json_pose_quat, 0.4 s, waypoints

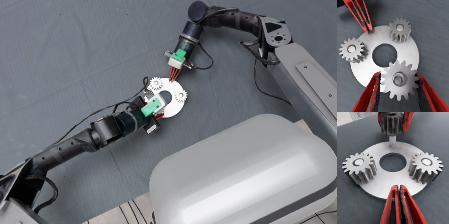R 400 -67 16, -55 72 -43, 79 61 1, 0. L 322 25 55, 9 -63 -77, -99 -14 0, 42. Camera 201 46 900, 12 -6 -99, -44 -90 0
{"right": {"position": [0.400, -0.067, 0.016], "rotation": [0.478, -0.371, -0.758, -0.243], "gripper": 0.000}, "left": {"position": [0.322, 0.025, 0.055], "rotation": [0.223, 0.711, -0.616, 0.257], "gripper": 0.042}}

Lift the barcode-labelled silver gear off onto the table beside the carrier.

{"right": {"position": [0.397, -0.067, 0.012], "rotation": [0.476, -0.373, -0.760, -0.238]}, "left": {"position": [0.344, 0.067, 0.066], "rotation": [0.222, 0.711, -0.615, 0.258], "gripper": 0.029}}
